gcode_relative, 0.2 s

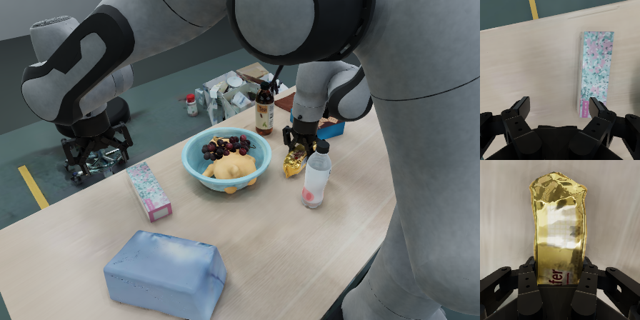R 436 -4 29, 0 1 -100, -97 -23 0, 46. L 613 522 162, 0 -1 -100, -12 -99 1, 79. Camera -19 624 639, 59 -49 -64, -64 -77 0

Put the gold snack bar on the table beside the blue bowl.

T1 G91 G1 X-0.1 Y-0.6 Z-4.4 A-0.1 B-0.2 C0.1 S70.1
T2 G91 G1 X0.0 Y0.0 Z0.0 A0.0 B0.0 C0.0 S78.8
